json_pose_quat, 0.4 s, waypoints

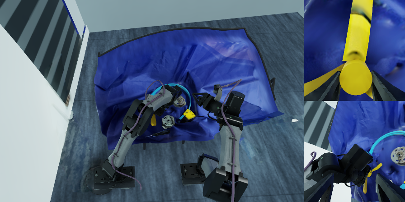R 302 -208 282, 75 57 -32, 14 -62 -78, 58. L 358 0 54, 18 40 -90, 88 -47 -3, 40. Camera -129 33 992, 51 -2 -86, -5 -100 -1
{"right": {"position": [0.302, -0.208, 0.282], "rotation": [0.420, -0.804, 0.126, -0.403], "gripper": 0.058}, "left": {"position": [0.358, 0.000, 0.054], "rotation": [0.128, -0.836, -0.500, -0.185], "gripper": 0.040}}

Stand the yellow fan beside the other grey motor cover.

{"right": {"rotation": [0.420, -0.804, 0.127, -0.402]}, "left": {"position": [0.358, -0.001, 0.038], "rotation": [0.125, -0.836, -0.501, -0.184], "gripper": 0.035}}
